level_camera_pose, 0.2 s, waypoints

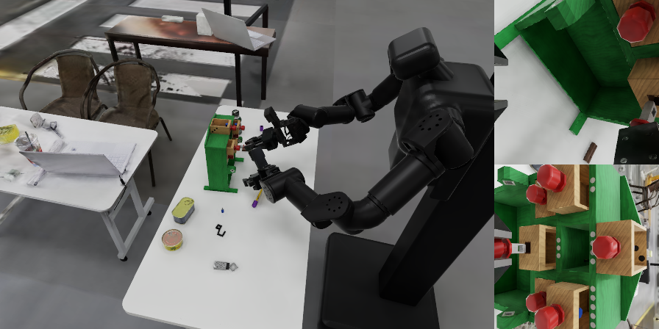R 9 862 1020, -88 47 11, 13 0 99, 20. L 12 976 936, -46 65 61, 79 -1 61, 33. Camera 1042, 0 69 73, 100 0 0
R502715505412547511513500599020 L503744484454565561579499561033

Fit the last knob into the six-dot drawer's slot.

R502715505412546511513501599000 L503744484454564561579499561034
